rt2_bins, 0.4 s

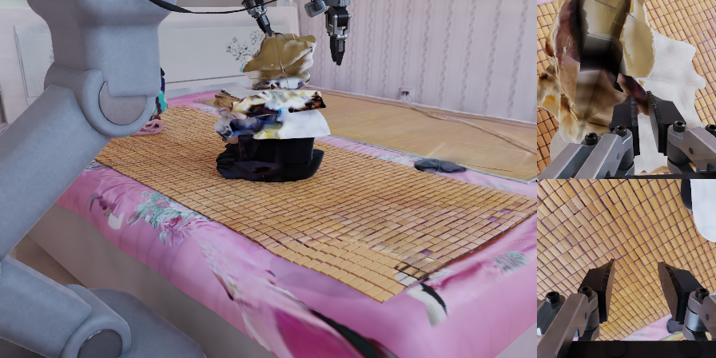R 504 -161 368, 11 6 -99, 53 84 11, 39. L 561 152 414, 34 -26 -90, -35 -93 14, 10. Camera -481 -1021 497, 63 71 -32, 75 -66 0

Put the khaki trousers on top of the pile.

0 128 128 128 128 128 128 155 115 93 99 115 140 128 255
